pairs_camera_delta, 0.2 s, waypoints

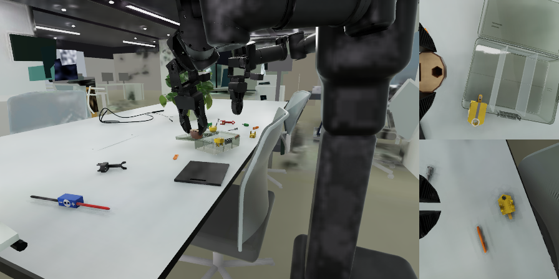R 134 -136 1140, 0 96 28, -68 20 -71, 9. L -51 -28 830, 14 87 48, 85 14 -50, 48. Camera 297, -1 -96 -28

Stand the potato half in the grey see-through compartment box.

R: position x=+15 y=-11 z=+26 rotation rx=+0.3 ry=+0.6 rz=-0.2 grip=-1 | L: position x=+25 y=-11 z=+28 rotation rx=+0.2 ry=-0.2 rz=-0.1 grip=-12
